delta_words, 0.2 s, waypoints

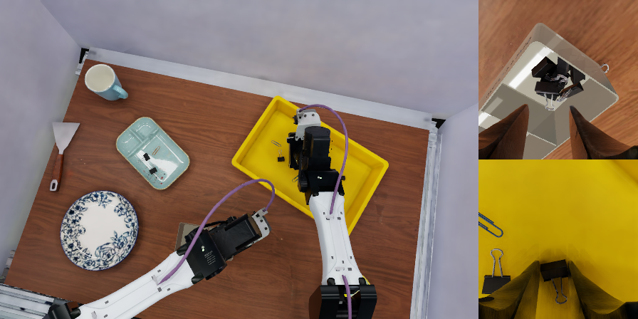R 164 859 209, -7 78 62, 99 0 11, 20. L -53 822 -50, 18 98 10, 50 0 -87, 30. Camera 882, 0 98 21, 100 0 0

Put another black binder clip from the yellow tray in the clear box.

R left 3 up 43 near 11 tipnear 1 close 20 L left 23 up 46 away 33 tipaway 5 ccw 8 tipright 3 open 4
